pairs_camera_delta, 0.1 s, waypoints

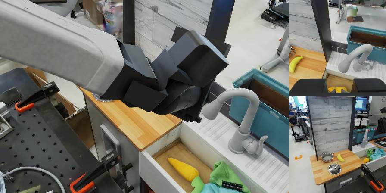R 97 25 557, 46 -7 89, 83 40 -40, 11. Camera 626, 0 -71 -71

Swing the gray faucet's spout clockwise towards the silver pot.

position x=+30 y=+28 z=+28 rotation rx=-0.1 ry=-2.8 rz=-1.1 grip=+1
